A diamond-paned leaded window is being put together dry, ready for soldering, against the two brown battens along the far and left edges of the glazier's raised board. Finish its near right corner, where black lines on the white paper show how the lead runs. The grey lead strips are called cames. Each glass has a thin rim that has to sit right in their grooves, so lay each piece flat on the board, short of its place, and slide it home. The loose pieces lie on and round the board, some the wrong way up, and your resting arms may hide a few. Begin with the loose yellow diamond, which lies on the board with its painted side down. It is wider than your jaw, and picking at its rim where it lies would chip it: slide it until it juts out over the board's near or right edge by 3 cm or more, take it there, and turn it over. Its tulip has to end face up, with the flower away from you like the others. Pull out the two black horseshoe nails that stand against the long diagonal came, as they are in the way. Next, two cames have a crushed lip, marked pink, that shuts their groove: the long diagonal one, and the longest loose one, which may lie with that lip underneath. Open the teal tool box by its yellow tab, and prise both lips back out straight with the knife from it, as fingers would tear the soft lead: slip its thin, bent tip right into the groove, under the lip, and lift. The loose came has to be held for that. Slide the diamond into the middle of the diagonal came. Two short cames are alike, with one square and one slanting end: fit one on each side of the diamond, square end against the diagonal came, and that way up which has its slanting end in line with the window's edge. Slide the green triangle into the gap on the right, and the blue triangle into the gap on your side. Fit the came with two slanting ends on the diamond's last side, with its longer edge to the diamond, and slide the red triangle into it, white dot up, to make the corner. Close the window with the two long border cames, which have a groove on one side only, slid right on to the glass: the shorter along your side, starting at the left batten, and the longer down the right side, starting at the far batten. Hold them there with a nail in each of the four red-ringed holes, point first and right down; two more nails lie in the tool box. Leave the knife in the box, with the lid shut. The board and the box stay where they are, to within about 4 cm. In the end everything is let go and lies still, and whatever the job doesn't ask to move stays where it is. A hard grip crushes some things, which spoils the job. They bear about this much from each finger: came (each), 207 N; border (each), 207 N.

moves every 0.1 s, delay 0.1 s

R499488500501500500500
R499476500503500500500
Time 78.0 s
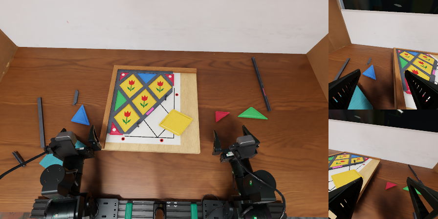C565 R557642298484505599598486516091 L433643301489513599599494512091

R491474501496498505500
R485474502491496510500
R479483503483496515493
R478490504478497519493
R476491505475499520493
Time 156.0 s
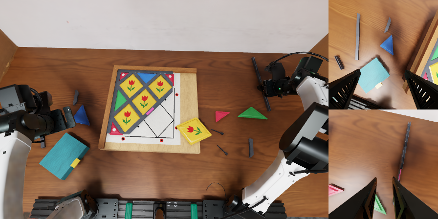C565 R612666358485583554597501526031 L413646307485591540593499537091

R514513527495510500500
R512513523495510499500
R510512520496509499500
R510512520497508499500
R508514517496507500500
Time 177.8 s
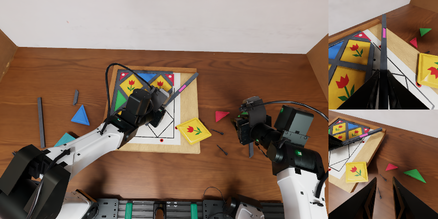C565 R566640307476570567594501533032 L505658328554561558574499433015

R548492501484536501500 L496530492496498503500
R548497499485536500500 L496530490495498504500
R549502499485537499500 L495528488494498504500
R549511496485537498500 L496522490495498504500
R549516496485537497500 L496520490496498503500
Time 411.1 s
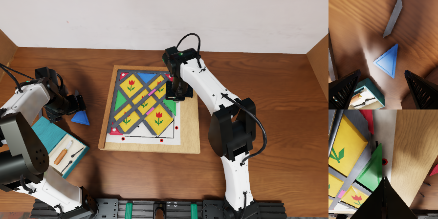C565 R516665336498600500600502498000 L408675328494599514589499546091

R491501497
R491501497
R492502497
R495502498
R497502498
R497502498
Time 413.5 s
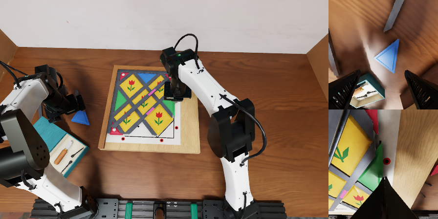C565 R515665336498600502600502498000 L409673326497600504589501546091

R512481500502500501500 L501509505484500491500
R514469501505500502500 L502508506487500492500
R515462503507501503500 L501508506490500493500
R517466506508501500500 L502509505488500492500
R520477507507502497500 L502509503485500491500
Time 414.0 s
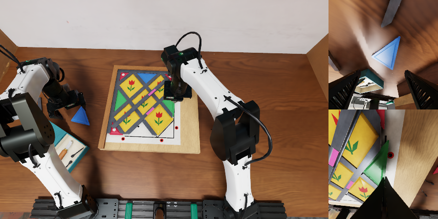C565 R513660334492600502600508499000 L410674327508598482589502546091

R522487507505502495500 L501518504489500493500
R523490507504502495500 L499523505495500496500
R522489509505502495500 L499521502498500497500
R522488509505502495500 L499519503
R520489508504502495500 L499519501
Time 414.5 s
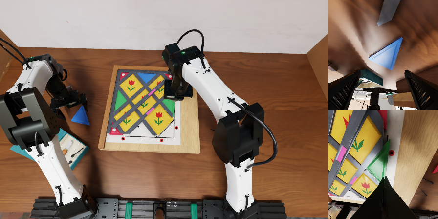C565 R513658334490599503600510500000 L411678328513595472589502546091

R518492507504502495500 L500521497497500498500
R512496506503502496500 L501520495496500497500
R506497504502501498500 L501520493496500497500
R502499502 L501521493496500497500
L501522493496500497500
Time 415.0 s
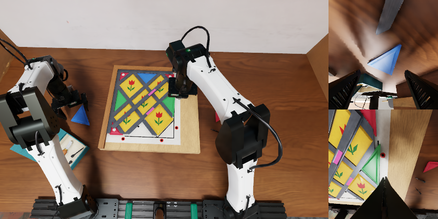C565 R518656335495600507600505499000 L410681329512596474589501545091

L501519493496500497500
L502517492496500497500
L502514492496500498500
L501513493496499498500
L501512494496499498500
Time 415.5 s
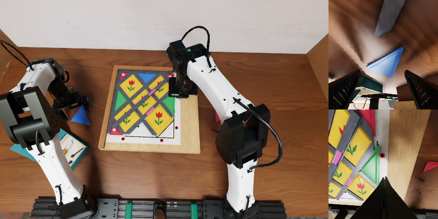C565 R518656335495600507600505498000 L411683329513596473589501545091

L501512494496499498500
L501511495497499498500
L500507496
L499503498
hold
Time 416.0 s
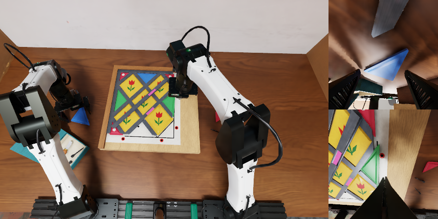C565 R518656335495600507600505498000 L411686328514595471589501545091

hold
hold
L500500500500500500492
L500500501500501500492
L500500500500501500484
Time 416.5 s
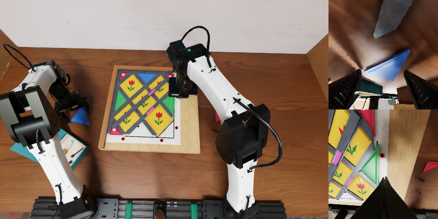C565 R518656335495600507600505498000 L411686328515595471589500546085

L500500501500501500484
L500499501500500500484
L500499501500500500484
L500499501500500500484
L500499501500500500484
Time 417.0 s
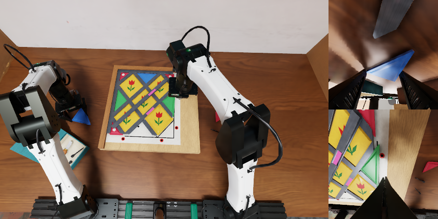C565 R518656335495600507600505498000 L411686328515594471589500546067

L500499501500500500492
L500499501500500500492
L499499501500500500492
R523500498503513497524 L499484501504500502490
R547500495506526495524 L499469501508500503490
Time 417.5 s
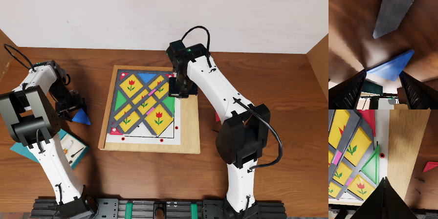C565 R518656336495600508600506498004 L411686328515594470589500546067

R568501488506537492538 L507449499510506504490
R576504486506542490524 L513432499512511504490
R576508485506544489527 L522424496511518504490
R575511484506544489516 L529426495510523504490
R567525485505540489510 L538442495506531504490
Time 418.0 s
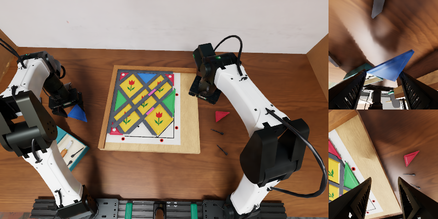C565 R542653335506598521589504454058 L415668325512596476593498537067

R559538486505535490500 L542455495505537504490
R550555485502530491500 L548472490503543504490
R545564482500526492500 L552482486502547503490
R530547483498518494500 L553487479502550504490
R518531483495510495500 L552490477502551504490
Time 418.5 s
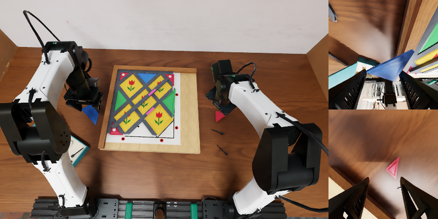C565 R562667335522594527564508423064 L436657321498596473599499487067

R509520487495505495500 L550490476502551504490
R507519488494503496500 L549489475502551503490
R506519487494502496500 L548490475502550503490
R506519488494502496500 L547491474502550503490
R504516490494502497500 L545493473502550504490
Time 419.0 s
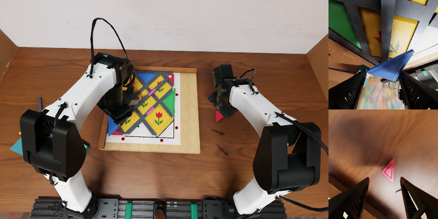C565 R564670333525593526559506420064 L460657310480596479569499428067

R503511494496501498500 L544494472502550504490
R501506496 L543505472502550504490
R500503497 L543516472501550504490
R499502498 L524511480501535504490
R499501499 L507502490501519503490
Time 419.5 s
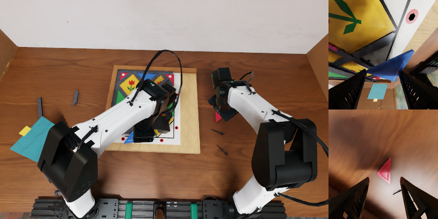C565 R565673331528594522558502419064 L481662299469595496510499400067

L496496499502508502490
L494495501503504501490
L495496500503502501490
L495496500503501501490
L497495500503501500490
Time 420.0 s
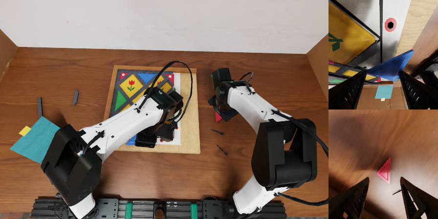C565 R565673331528594522558502419064 L482663297466594499498498400067

L499494500503501499490
L500496500
hold
hold
hold
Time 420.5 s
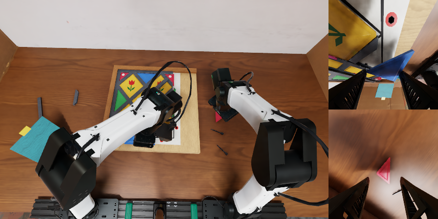C565 R565673331528594521558501419064 L481661297467594502498501400067

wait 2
L500505500
L499508500
L499510499
L499507499
L500506499
L500508499
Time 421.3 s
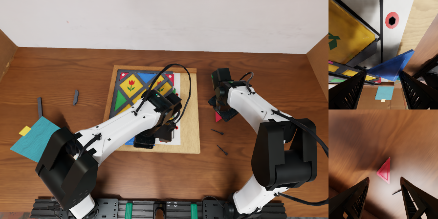C565 R565673331528594521558501419064 L481664297467594502498501400067

L500510499
L499510499
L499507499
L499505499
L500504500
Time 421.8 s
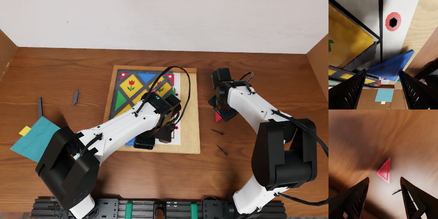C565 R565673331528594521558501419064 L481666297467594502498502400067

L500503500
L500503500
L500503500
L500503500
L500503500
L501502500
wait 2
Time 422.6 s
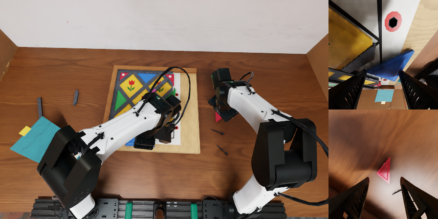C565 R565673331527594521558501419064 L480667297467594502498501400067

L501501501500500500514
L501500501500500500512
L500500500499500500507
L501501498
L501501498
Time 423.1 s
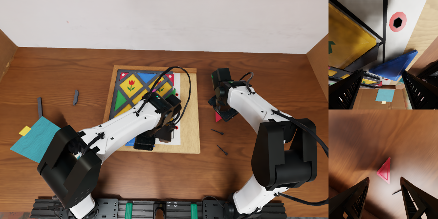C565 R565673331527594521558501419064 L481667298466594503497503400078

L501501498
L501487498503499496500
L501473499507499492500
L501474499507499492500
L500477499506500493500
L499486498504500497500
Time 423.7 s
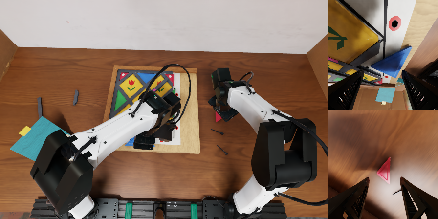C565 R565673331527594521558502419064 L481663298471595506497506400078

L498491498503500498500
L497492493502500495492
L497493488501500492492
L499493485500500490484
L501495485499500489484
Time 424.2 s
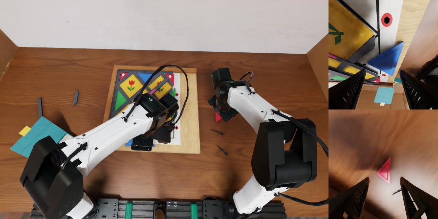C565 R565673331527594521558502419064 L481662295475597506498506400067

L500497484498500489484
L500497484498501489484
L500497484498501488484
L500496485498500488484
L500497484498500488484
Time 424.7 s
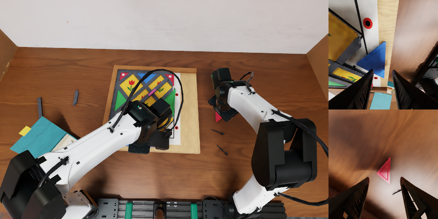C565 R565673331527594522558502419064 L481662289487599503497502400035

L501497484498500488484
L501502490497500493485
L501505497496500497488
L500508501496500500491
L499508502497499501494
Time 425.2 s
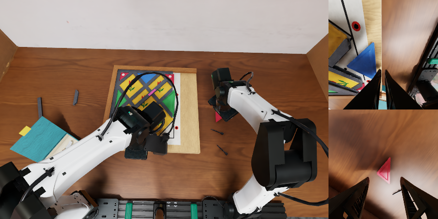C565 R565673331527594521558502419064 L481663284495600498497498400004

L500507502
L500507503498499501500
L499509503497499502500
L499510503497499502500
L500505504
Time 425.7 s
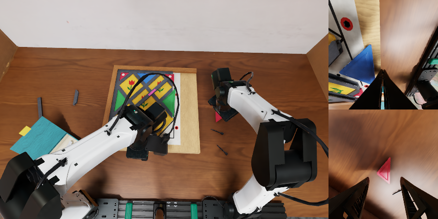C565 R565673331527594521558502419064 L481666284492599494497493400000

L501501504
L501500505
L501500505
L501500505
L501499503
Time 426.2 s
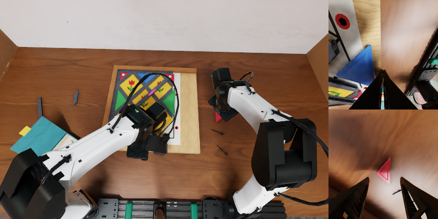C565 R565673331527594521558502419064 L480667284491599493498492400000

L501499502
L501499502
L501499502
L501499501
L501499501
L501499501
L501499501
L501499501
L501499501
L501499501
hold
L501499501
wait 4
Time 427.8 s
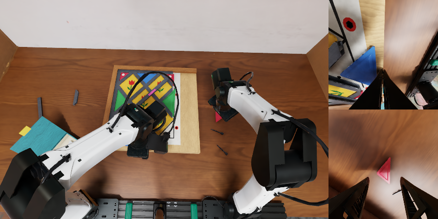C565 R565673331527594521558502419064 L481667285493600493498493400000

L498501499
L498501499
L499501499
L498501499
L499501504501500500500
L499501509502500499500
L499500514504500497500
L499500516504501497500
L499500515504501497500
L500500516504502497500
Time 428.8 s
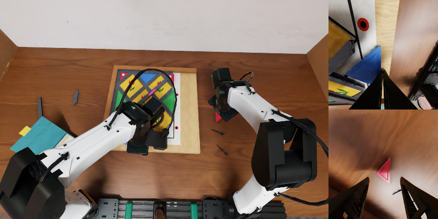C565 R565673331527594521558502419064 L481667289496600497499497400000

L500499515504502497500
L500499513504502498500
L501499512504501498500
L501499511504501498500
L500499511503501498500
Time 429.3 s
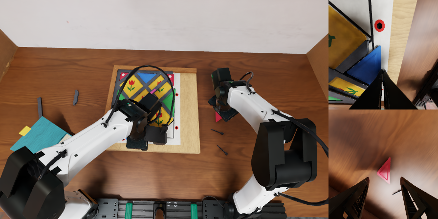C565 R565673331527594521558502419064 L481667294500600502498502400000

L499499511503501498500
L499499509503501498500
L500500506
L500500503
hold
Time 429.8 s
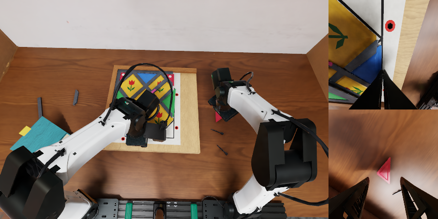C565 R565673331527594521558502419064 L481667297502600505498505400000

hold
L500500503
L501500505
L501500505
L501499505
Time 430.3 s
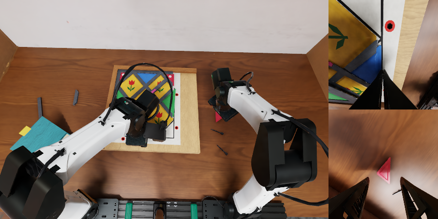C565 R565673331527594521558502419064 L481667297503600505497505400000

L501499505
L501499505
L501499505
L501499505
L500499504
L499499502
hold
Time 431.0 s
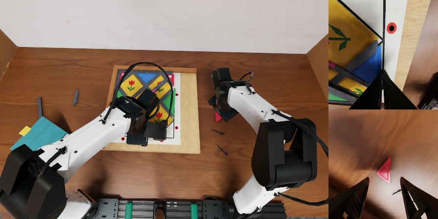C565 R565673331527594521558502419064 L482667298503600505497505400000

hold
L499498495
L500497489
L500497489
L499497490
L498481488505499496500
L499465486511500492500
L499470485509500493500
L499486485504500496500
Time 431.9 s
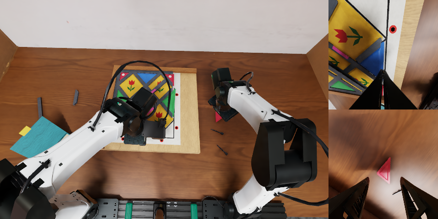C565 R565673331527594521558502419064 L482659299508599515499515401000

L482504502497488498514
L466507519496476497509
L455506532496467494510
L455505536497465493500
L458502537498465491510
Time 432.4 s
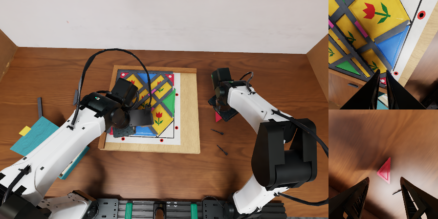C565 R565673331527594521558502419064 L470657308507598521524518405012

L459500538499466490508
L457500537499466489511
L457501536499466489507
L457501534500467489510
L457500534501467489507
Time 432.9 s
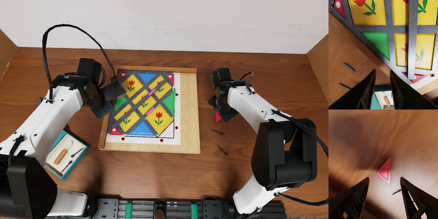C565 R565673331527594521558502419064 L447657327504597526567516428029

L455502532501467489507
L455504532502467489500
L456515529502469489500
L458524527502470489500
L458531523501471489500
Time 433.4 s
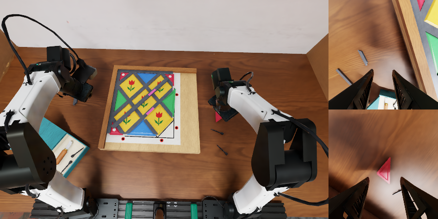C565 R565673331527594521558502419064 L424659343499595532593512465038

L458533522501471489500
L457533522502471489500
L457532522503471489500
L476522512501480491500
L495512504500489493500
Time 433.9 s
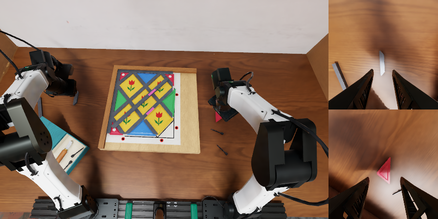C565 R565673331527594521558502419064 L401672353494594535600505503038

L508502502501496495500
L510499503501499496500
L511500502500500496500
L511500502500500496500
L510501500500500496500
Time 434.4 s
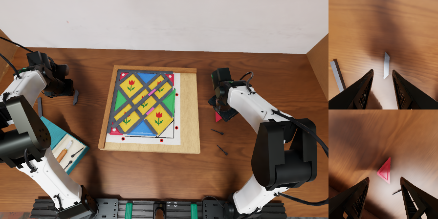C565 R565673331527594521558502419064 L399673354494593535599502510038

L507502499
L505503498
L503503498
L502502498
L502502498
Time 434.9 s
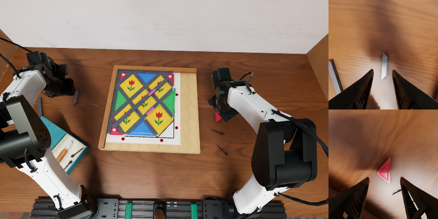C565 R565673331527594521558502419064 L400673354497593536599499511038

L501502499
L501502499
L501502499
L501502499
L501502498
L500502498
L500502498
L500502498
L500502498
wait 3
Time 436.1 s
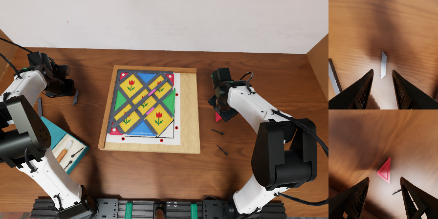C565 R565673331527594521558502419064 L401674354497594535599499510038

hold
L501509501500502501500
L502516501500503501500
L503521500499505501500
L503517499499504500500
L502515500499503500500
L501512502
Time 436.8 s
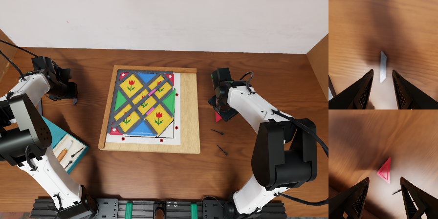C565 R565673331527594521558502419064 L401679354497594535600500508038

L501512502
L501513500
L501512500
L501512501
L501512501
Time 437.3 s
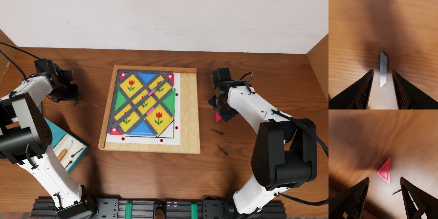C565 R565673331527594521558502419064 L401683354497594535600500507038

L501510501
L502507500
L501504501
L501503501
L501502501
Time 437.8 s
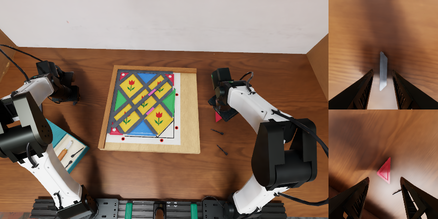C565 R565673331527594521558502419064 L401685354497594535600500507038

L501502501
L501502501
L501502501
hold
hold
hold
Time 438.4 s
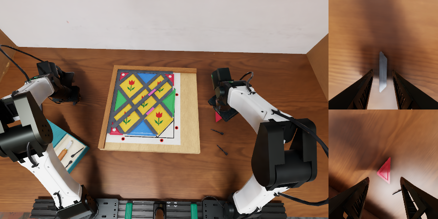C565 R565673331527594521558502419064 L402686354498594535600500506038

L500499501500500500492
L500499501500500500492
L500499501500500500484
L500499501500500500484
L499499501500500500485
L499499501501500500489
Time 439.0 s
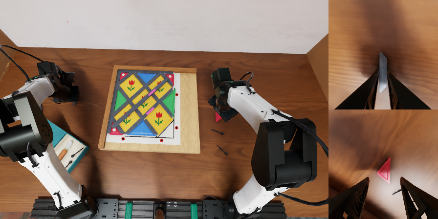C565 R565673331527594521558502419064 L402686354498594535600500506016

L499499501501500500490
L499499501500500500491
L499499501500500500495
L499499501500500500495
L499499501501500500495
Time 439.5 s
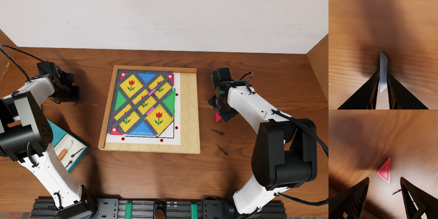C565 R565673331527594521558502419064 L402686354498594535600500506014

hold
L499484501503500501490
L499469501506500502490
L506450500507501503490
L514433499507502503490
L522421499507504503490
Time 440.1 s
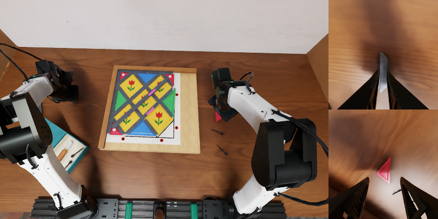C565 R565673331527594521558502419064 L403681353499594535600499505014

L527418502507505502490
L531431504507505502490
L534446502507505502490
L534461499505505501490
L535472495504505501490
